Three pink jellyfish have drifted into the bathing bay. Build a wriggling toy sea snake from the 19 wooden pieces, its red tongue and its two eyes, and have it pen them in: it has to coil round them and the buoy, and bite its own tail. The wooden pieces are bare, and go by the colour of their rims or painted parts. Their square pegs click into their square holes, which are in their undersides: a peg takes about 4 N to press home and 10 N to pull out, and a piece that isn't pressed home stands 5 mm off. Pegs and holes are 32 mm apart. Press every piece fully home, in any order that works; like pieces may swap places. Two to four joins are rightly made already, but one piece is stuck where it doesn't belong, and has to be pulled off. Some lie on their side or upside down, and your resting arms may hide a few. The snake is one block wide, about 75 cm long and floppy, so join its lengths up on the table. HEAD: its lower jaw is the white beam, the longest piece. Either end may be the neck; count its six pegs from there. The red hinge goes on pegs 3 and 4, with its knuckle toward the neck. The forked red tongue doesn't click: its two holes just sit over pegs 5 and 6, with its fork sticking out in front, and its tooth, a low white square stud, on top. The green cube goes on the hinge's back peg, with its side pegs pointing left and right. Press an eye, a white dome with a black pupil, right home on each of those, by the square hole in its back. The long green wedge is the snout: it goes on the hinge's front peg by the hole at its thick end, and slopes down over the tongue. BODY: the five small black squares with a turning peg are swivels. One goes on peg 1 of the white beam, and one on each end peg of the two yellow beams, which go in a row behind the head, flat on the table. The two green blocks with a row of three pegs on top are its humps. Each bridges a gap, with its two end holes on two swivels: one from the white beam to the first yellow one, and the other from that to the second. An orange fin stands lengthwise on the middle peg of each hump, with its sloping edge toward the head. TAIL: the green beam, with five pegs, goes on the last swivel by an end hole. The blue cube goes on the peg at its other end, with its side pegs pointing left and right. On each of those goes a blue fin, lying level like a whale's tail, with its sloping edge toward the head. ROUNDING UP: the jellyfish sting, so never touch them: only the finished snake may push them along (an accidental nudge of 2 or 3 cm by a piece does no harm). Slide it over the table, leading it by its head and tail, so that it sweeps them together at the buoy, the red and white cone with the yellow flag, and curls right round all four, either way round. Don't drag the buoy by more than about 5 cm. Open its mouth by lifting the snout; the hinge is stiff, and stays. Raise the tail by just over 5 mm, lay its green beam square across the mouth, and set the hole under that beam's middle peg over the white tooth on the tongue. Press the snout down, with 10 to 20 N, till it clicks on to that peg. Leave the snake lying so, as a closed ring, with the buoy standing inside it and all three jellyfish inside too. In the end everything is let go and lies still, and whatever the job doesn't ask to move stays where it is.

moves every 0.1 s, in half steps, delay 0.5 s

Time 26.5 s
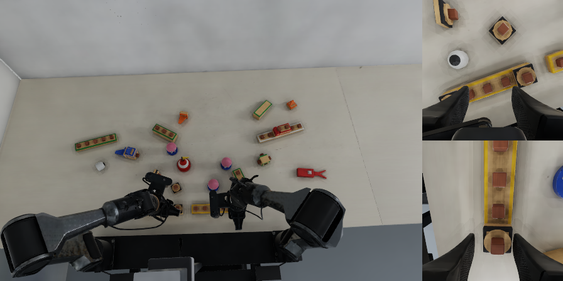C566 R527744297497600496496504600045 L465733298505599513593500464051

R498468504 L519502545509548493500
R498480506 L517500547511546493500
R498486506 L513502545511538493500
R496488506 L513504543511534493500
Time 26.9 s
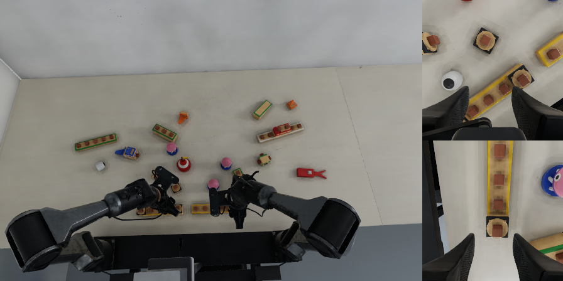C566 R527735297497600496496504600045 L467734302511599509579497439051

R495488508 L511512539508526495500
R495488508 L512520535508520495500
R496492506 L514528527506512496500
R498496504 L515534519504506498500
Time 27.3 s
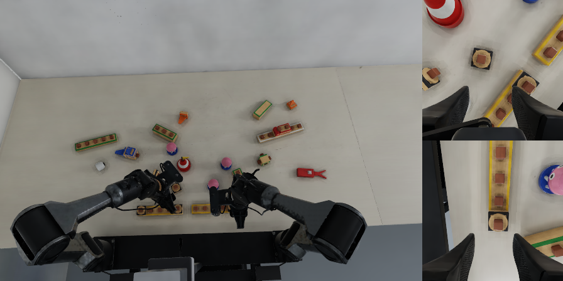C566 R527732297498600495496504600045 L470735308517598508560496420051

L511526513
L507514511
L503506508
L502502506
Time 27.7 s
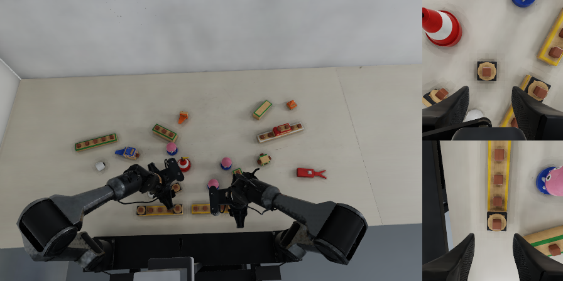C566 R526731298497600496495504600046 L471737313520598508546498411051

L502502506
L504502506
L504502506
L502500504
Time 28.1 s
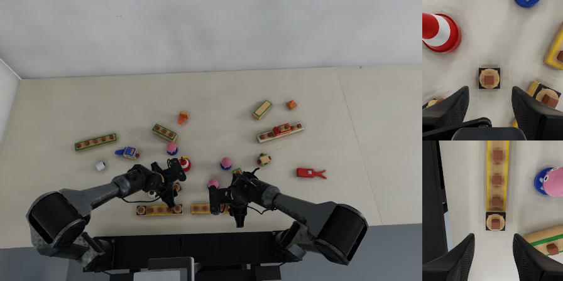C566 R526731298497600497495503600046 L472740314521597509545499411051

L502498504
hold
hold
hold
hold
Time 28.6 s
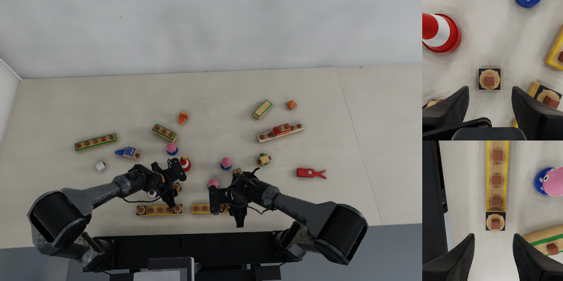C566 R526731298497600497495503600046 L473741314521597509545499411051

hold
L502516502
L506532504
L508542505
L508546503
L506536500
L502526498
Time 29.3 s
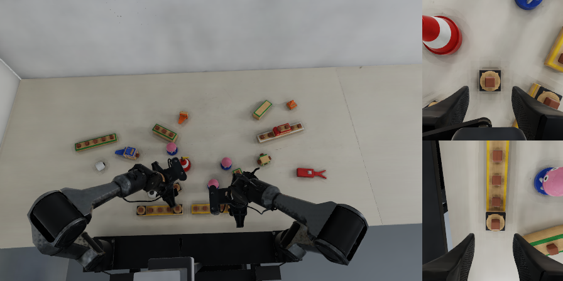C566 R526731298497600497495503600046 L473741315521597509545499411051

L498516494
L499508492
L497506492
L497504490
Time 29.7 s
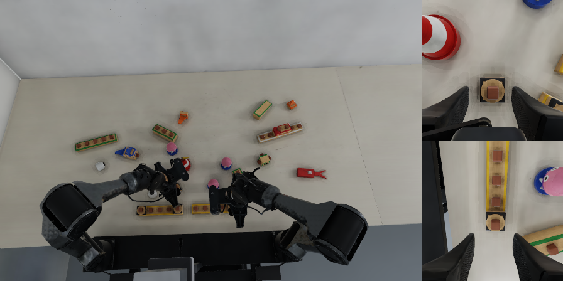C566 R526731298497600497495503600046 L474747316522597510545499411051

L497504490
L497504490
L497504492498500500460
L498502496498500500460
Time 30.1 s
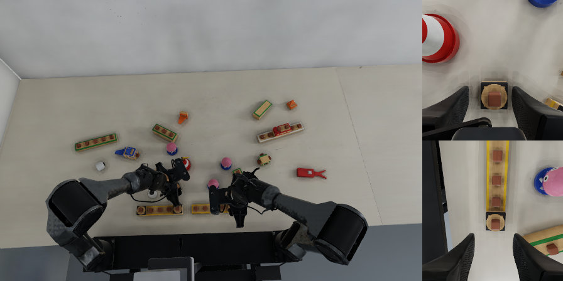C566 R526731298497600497495503600046 L475749317522597510546499411051

L498502498498500500464
L498502500500500500470
L498500500500498500470
L498500500500498500470
hold
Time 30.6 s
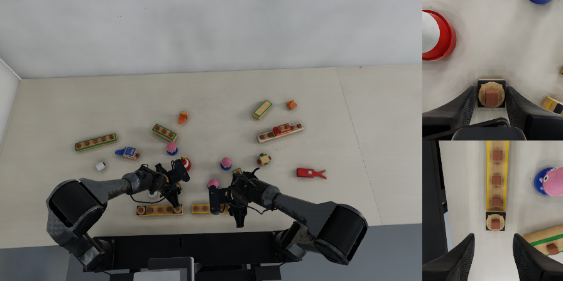C566 R526731298497600497495503600046 L475749316522597509545498411033

hold
hold
hold
R496496504505500508500 L500482500
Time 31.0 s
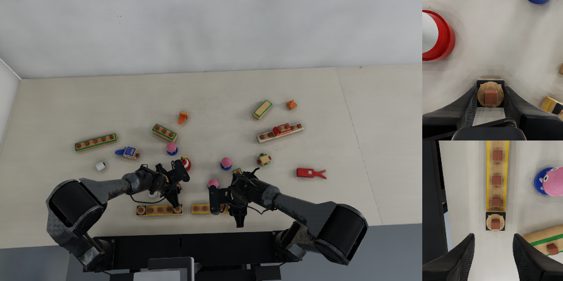C566 R526731298497600497495503600046 L475749316522597509545498411030

R491494509513502515500 L500464498
R485488515522502526500 L505456486492508497490
R483486519530502532500 L512454475488518497490
R481480521532500536500 L527464462483528491490
R479478521532500536500 L537474452481532485490
R481478515528500534500 L547476449480536477490
R483480513524500530500 L555472450482536471490
R485482507518500523500 L561466454484536467490
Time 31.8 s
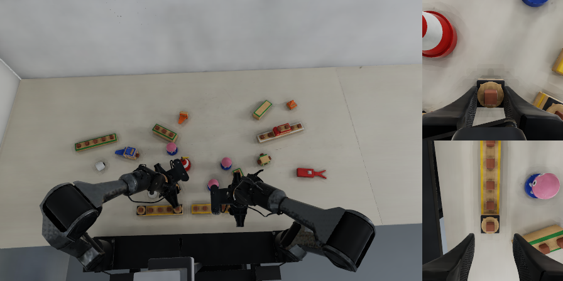C566 R525729300488599505497495600046 L474746314522597507545497411030

R488486505517498519500 L563464458486534463490
R492492501511498513500 L558466468490530465490
R496498500506498506500 L552470473492526467490
L541484485496518476490
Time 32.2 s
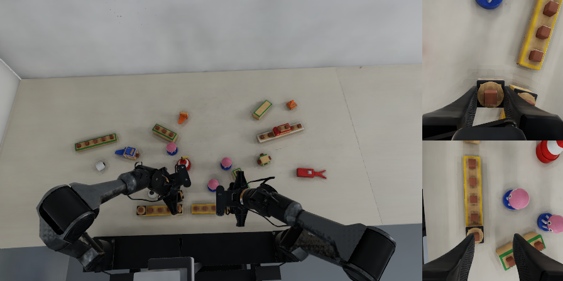C566 R522725303469593521501478598046 L479743306529595493529484406030

L531498492497512482490
L520510497499508488490
L514518499499504492490
L508514499
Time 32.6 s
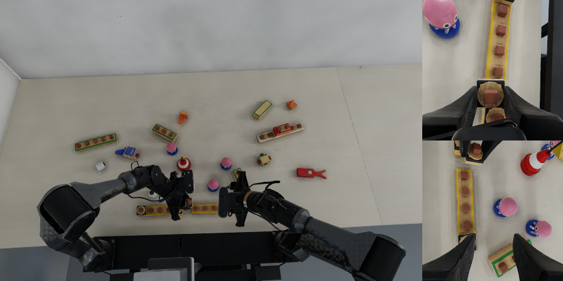C566 R521722304461587528503470595046 L488739300543588480509474404030

L506506500
L506498502
L504496500
L504496500
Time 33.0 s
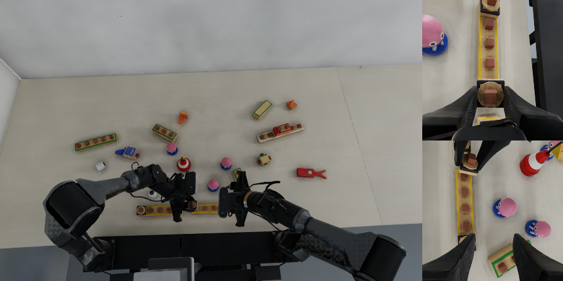C566 R521722304460587529503470595046 L492740298549584476501473404030

L504498500
L504498500
L504498500
hold
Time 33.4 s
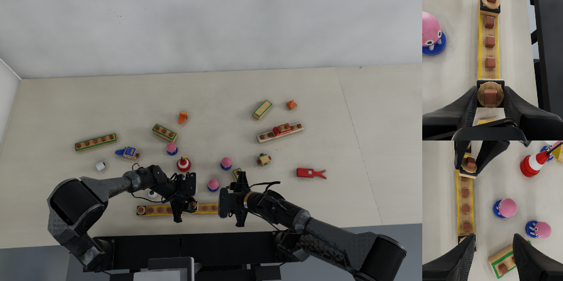C566 R521723304460587529503470595046 L492741298549584476501473404030

hold
L502496500
hold
hold
hold
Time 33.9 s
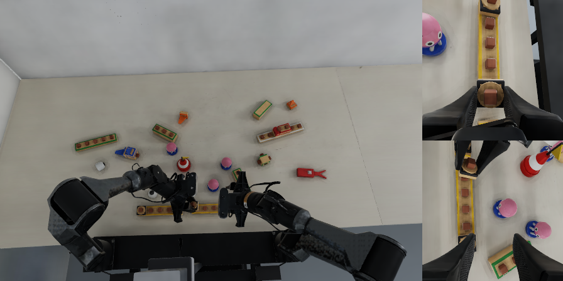C566 R521723304460587529503470595046 L492741298550584476500473404030

hold
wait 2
L502504498
L504510498
L504510496
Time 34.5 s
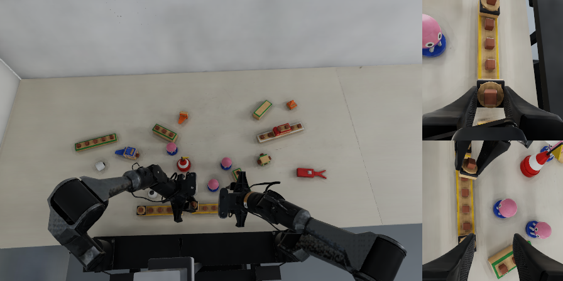C566 R521723304460587529503470595046 L493741298550583476500472404030

L502510498
L502508498
L502506494
L503506492
L503506492
L502506494
L502508494
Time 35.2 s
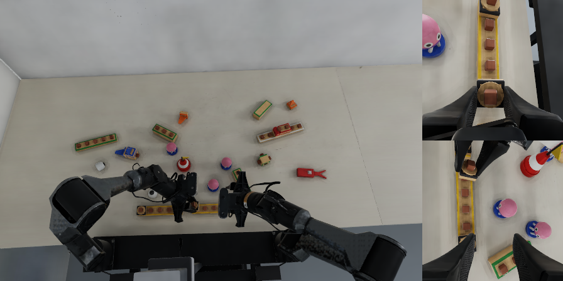C566 R521723304460587529503470595046 L493742298550583475500471404030

L502508496
L502508496
L500510498
L500512498
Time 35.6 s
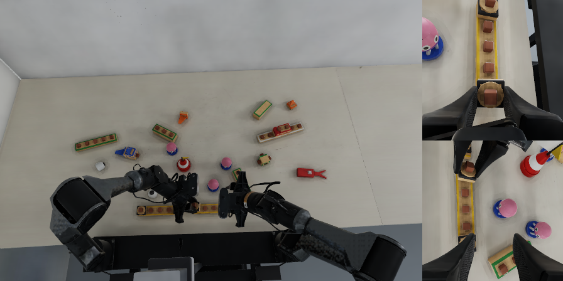C566 R521723304460587529503470595046 L494742297551583475500472404030

L500514496
L498516496
L498516496507502511490
L496518496513502517490
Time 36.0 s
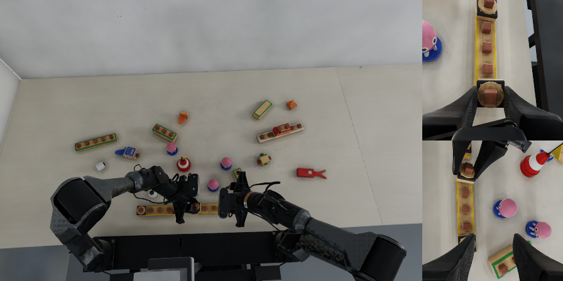C566 R521723304460587529503470595046 L494742297551582475500472404030

L494518498520500525490
L492518499524500530490
L492518501528500532490
L490518503530500534490
